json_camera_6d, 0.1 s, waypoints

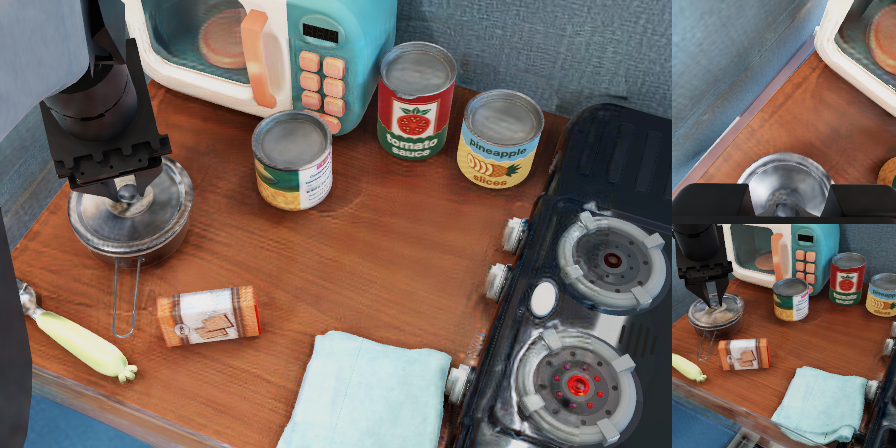R -167 -27 664, -12 17 98, 96 -24 16, 15. Camera 579, 0 -58 -81
{"arm": {"position": [-0.167, -0.027, 0.664], "rotation": [-0.260, -0.956, 0.134, 0.958, -0.238, 0.161], "gripper": 0.015}}

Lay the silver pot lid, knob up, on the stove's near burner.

{"arm": {"position": [-0.158, -0.037, 0.641], "rotation": [-0.261, -0.954, 0.150, 0.956, -0.235, 0.174], "gripper": 0.000}}
